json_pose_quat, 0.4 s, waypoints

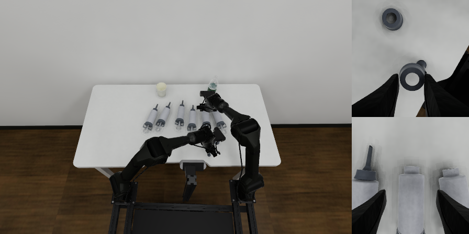R 460 -153 78, 31 0 -95, 2 -100 0, 60. L 212 -144 75, 6 -20 -98, -90 -43 3, 31. Camera -164 45 1079, 50 -1 -87, -1 -100 0
{"right": {"position": [0.460, -0.153, 0.078], "rotation": [0.001, 0.987, 0.010, 0.158], "gripper": 0.060}, "left": {"position": [0.212, -0.144, 0.075], "rotation": [0.069, 0.843, -0.528, 0.079], "gripper": 0.031}}

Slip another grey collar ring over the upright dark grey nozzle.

{"right": {"gripper": 0.061}, "left": {"position": [0.197, -0.143, 0.084], "rotation": [0.076, 0.835, -0.537, 0.088], "gripper": 0.020}}
